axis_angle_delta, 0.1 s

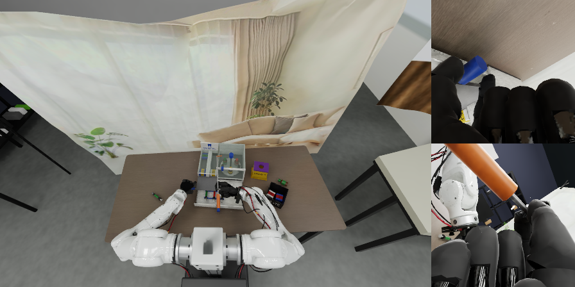R 348 -28 299, -11 55 83, -18 -83 53, 3, tips -13 -149 190, 3 -150 173, -18 -126 102, 0 -129 94, 5 -127 81. L 456 166 64, 16 -27 -95, 98 -6 18, 33, tips -25 139 192, -12 172 189, -16 121 101, -5 122 92, 9 124 83. Camera -127 -53 1317, 62 3 -78, 1 -100 -3

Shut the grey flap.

right position: 0.0 0.0 0.0; rotation: -0.16 -0.77 -0.62 0.1; gripper: 0.0; thumb: 0.0 0.0 0.0; index: 0.0 0.0 0.0; middle: 0.0 0.0 0.0
left position: 0.0 -0.4 -0.8; rotation: 0.00 0.69 -0.72 0.7; gripper: 0.0; thumb: 0.8 0.7 -0.3; index: 0.6 -1.1 -0.6; ring: 0.0 0.0 0.0
